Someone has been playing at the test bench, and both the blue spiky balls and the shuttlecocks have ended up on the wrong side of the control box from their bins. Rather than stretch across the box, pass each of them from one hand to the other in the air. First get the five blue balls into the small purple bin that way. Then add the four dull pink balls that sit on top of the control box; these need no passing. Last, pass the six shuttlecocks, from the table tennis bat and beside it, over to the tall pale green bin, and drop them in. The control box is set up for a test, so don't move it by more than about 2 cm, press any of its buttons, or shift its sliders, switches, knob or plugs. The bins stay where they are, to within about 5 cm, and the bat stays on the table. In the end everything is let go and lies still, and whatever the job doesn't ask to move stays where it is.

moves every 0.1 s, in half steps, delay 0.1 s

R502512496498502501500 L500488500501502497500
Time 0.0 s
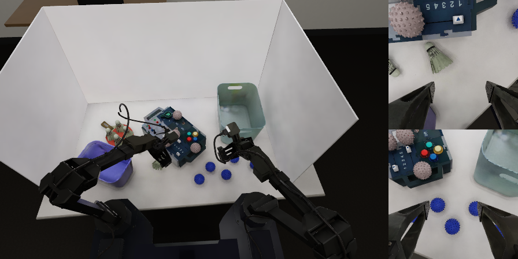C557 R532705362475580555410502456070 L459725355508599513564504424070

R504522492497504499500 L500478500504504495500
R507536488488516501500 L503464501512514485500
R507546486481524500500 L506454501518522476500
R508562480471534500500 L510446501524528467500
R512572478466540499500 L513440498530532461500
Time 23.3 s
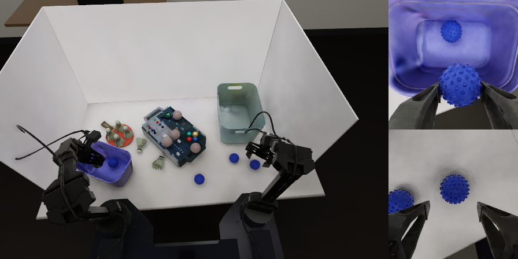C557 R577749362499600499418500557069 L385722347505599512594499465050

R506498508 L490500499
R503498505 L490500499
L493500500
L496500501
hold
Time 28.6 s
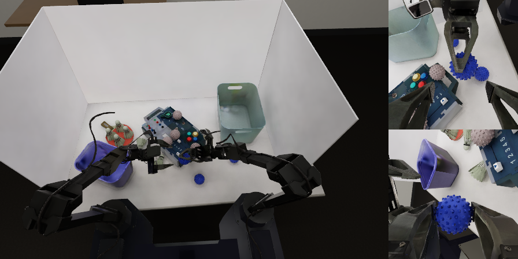C557 R483714353415551511448418475051 L474706350584550521506529405070

R497498499 L507500496
L506500494
L504500495
L502500496
hold
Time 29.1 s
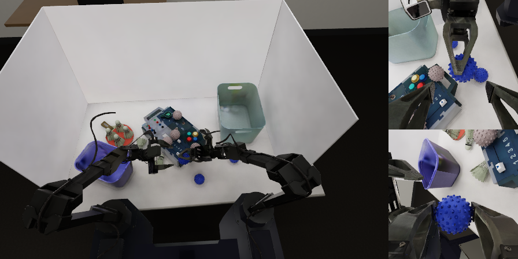C557 R483714353414550511449418474051 L475705350585550520505529404070

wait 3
L506506498
L513512498
L532524498
L546536501
L550538503
L548536507
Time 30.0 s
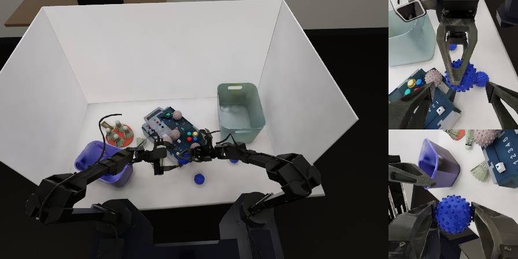C557 R483714353414550511449418474051 L482711349585550519505528404070

L535522510
L525512510
L514504510
L507498507
L503496505
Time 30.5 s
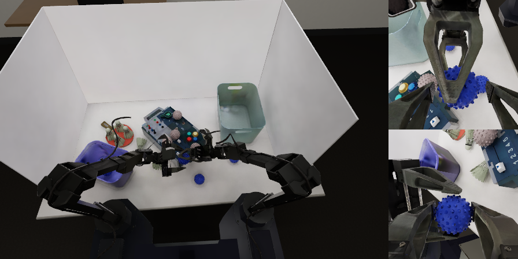C557 R483714353414550511449418474051 L487715350584550519506527404070

L502494503
L502496503503500501466
L504496502502500499466
L504496502502500499479
L503498498502502499487
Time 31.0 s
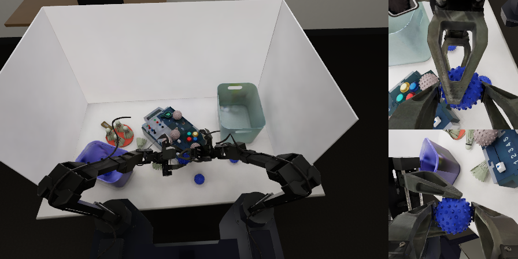C557 R483714353414550511449418474051 L487715351584550520506528404050

R500498500500500500520 L503498498500502500487
R502498499500500500520 L503498498500502500487
R502498499499500498515
hold
R507488500 L488500501
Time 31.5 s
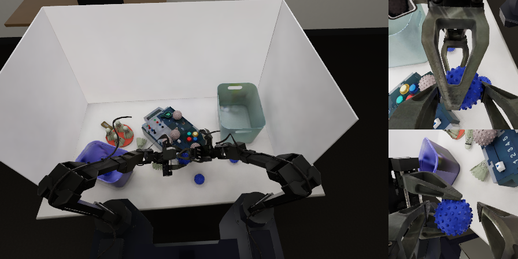C557 R483714352414551510448418475069 L488715351584550519505528404050

R510478501 L477500501
R523452499 L441502501
R536434496 L409506500497494502490
R557434491497508485500 L384514502481478508490
R572444486490518471500 L374518502467466515490
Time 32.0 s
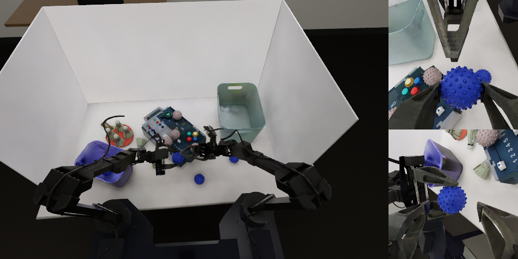C557 R489704351416553511446418479069 L476714352584551521508526404050

R564496484488522460500 L376520501460460519490
R548548485486524454500 L379520501459458522490
R529578486482524452500 L383522501458456523490
R518590483481524450500 L382522503458456523490
R514596486481524450500 L382516511461456524490
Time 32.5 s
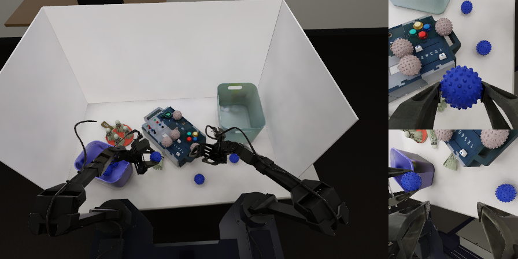C557 R500712347441579515421439507069 L450717353567570526539497408050

R511596488483522449500 L383514515462456523490
R509592492484522451500 L383514515461456521490
R507590493482522452500 L382514513459456522490
R508590494482522452500 L382514513459456522490
R509590492481522453500 L382514513459456522490
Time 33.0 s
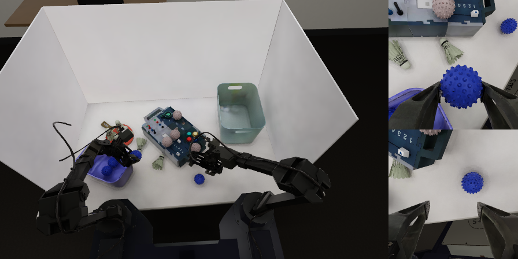C557 R502733344477597508410475535069 L426719355546586520569480431050

R507580493483518461500 L382514513459456522490
R504574495485514467500 L382512511459458522490
R502556496493508478500 L388510512467464519490
R502542499498504489500 L395510512474470515490
R499522498 L420506510485482510490
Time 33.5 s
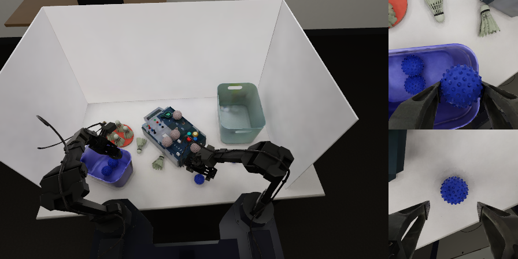C557 R504748343499600499411500546069 L403722358530595505589474461050

R498510501 L440504506494490506490
L466502503
L482502502
L489500502
L491500501
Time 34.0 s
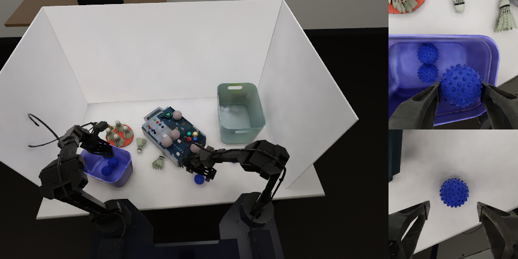C557 R504749343499600500412500547069 L396722358528596502591475466050

L489500502
L491500501
L491500501
L496500501
hold
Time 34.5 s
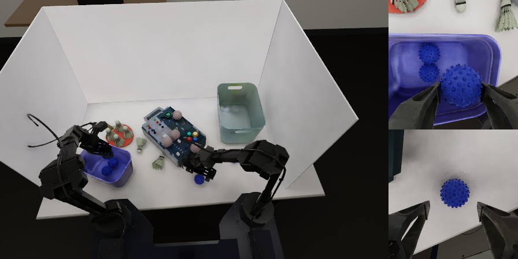C557 R503749343499600500411499546069 L395722358527596503591475466050

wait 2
R501508497 L502510499
R501516497 L503522498
R502534499 L514554496
R503550498 L525582491
R507556496 L535606491
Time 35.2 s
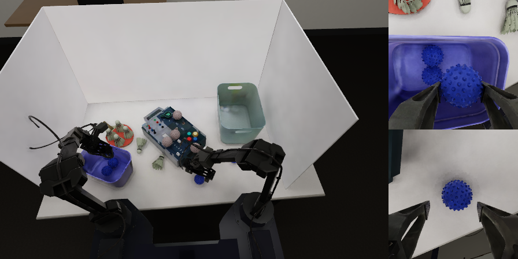C557 R502754344499600501411498546069 L395729359526596505591477467050

R507552496 L543618493
R508540497 L541606492
R508528497 L537588490
R508516494 L528562491
R509508496 L523546487
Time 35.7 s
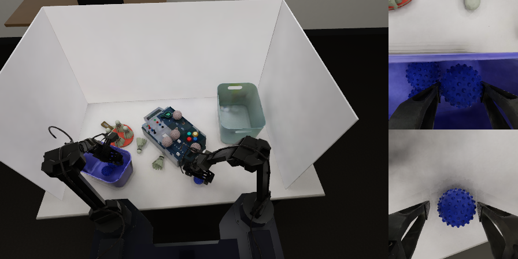C557 R502761344499600501411498546070 L401750360526596505591477466050

R509504496 L519528485494502499515
R509502496 L516518485494502499515
R509504496498500497467 L514510486496502498510
R509506496498500497467 L512508485
R508506497499500498479 L506496484
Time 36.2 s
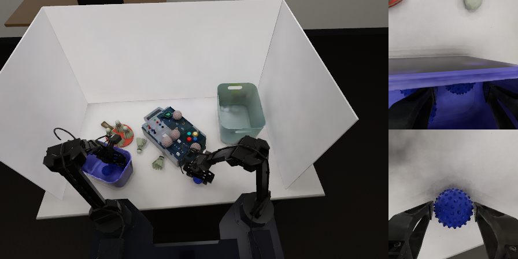C557 R502762343499600501411499546054 L402752360526596505591477466062

R506504498499500498483 L503484483
R506504498499500498483 L492448484
R506504498499500498483 L483418485
R506492498 L492382488
R506478498 L504362488
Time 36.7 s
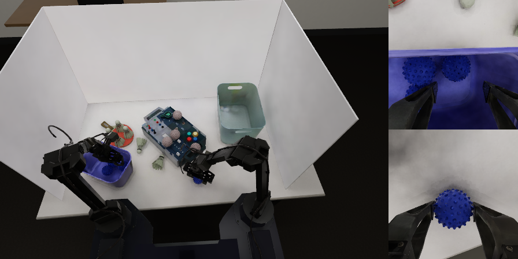C557 R503762343499600501411499546054 L400740358527596503591476466062

R499444503501498504490 L545370485511512495508
R490412507505494511490 L576388481522526490508
R479398512513484527490 L599420483531538485505
R473396513520474542490 L607446477534544480500
R472396519526472550490 L610466478538546477500
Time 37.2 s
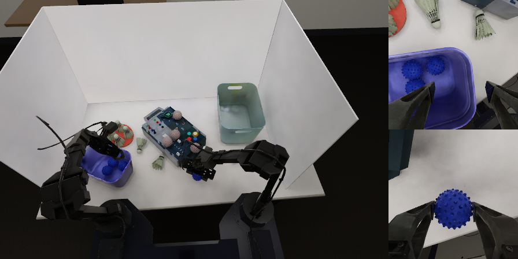C557 R500746344486599505407485535054 L413716357535592515580479444070

R468396521527472552490 L612476477538546477500
R467396522525474553490 L613482478537544476500
R467398522525474553490 L613484478537544476500
R465398523524476554490 L613484478537544476500
R462396523522476555490 L613484478535544477500
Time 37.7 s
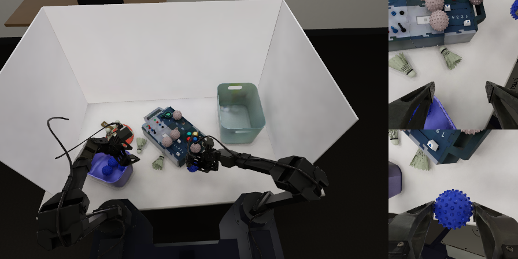C557 R492724347447583515416446502054 L436709354557578528551493414070

R459398525522476555490 L612486477535544477500
R457400526519476554490 L612486477535546477500
R461446524516480549490 L610490478535544477500
R463488524514482543490 L610492478532544476500
R476520518507492529490 L604500479526538481500
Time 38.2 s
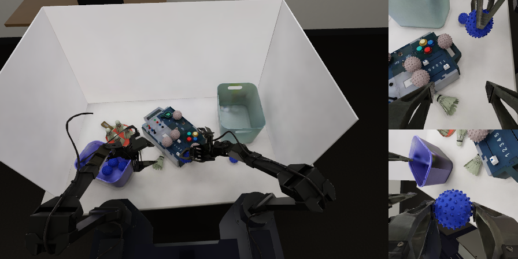C557 R484710351418556511443422473054 L460704352577558526518520404070

R490528514499500517490 L598506481519530482500
R497518509498502508490 L574514485508518487500
R500506507 L553520489498508494500
R499498506 L525520491493502497500
R501498504 L513514491493502497500
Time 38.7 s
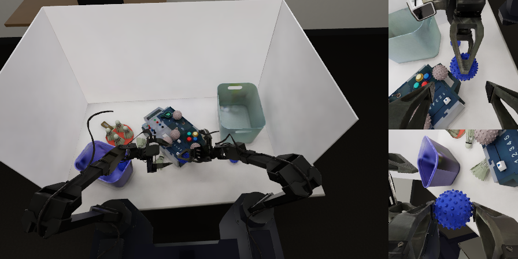C557 R482714352415551510448419473054 L474704351584550521506531405070

R501498504 L506510491494502499500
R501498504 L505510489494502499500
R501498504 L505508489
L505508489494502499500
L503508491
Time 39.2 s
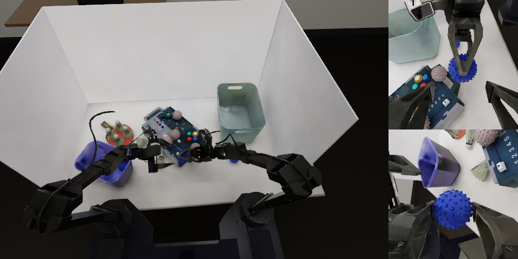C557 R483714352414550510449418473054 L474705351584549521506530405070

L503506491
L502504492
L499502496
hold
hold
